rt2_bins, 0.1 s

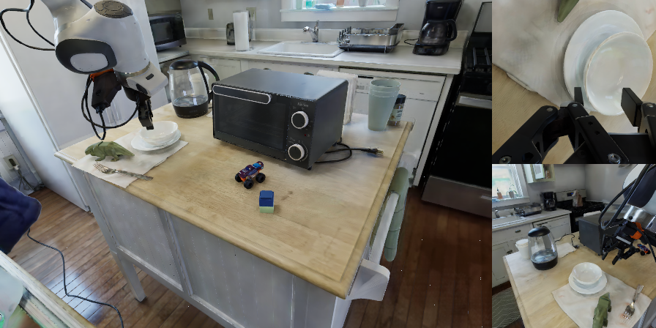R 537 114 123, 30 34 -89, 64 62 45, 45. Camera 26 -559 442, 71 46 -53, 51 -86 -6

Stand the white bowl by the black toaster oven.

0 128 128 128 128 129 127 126
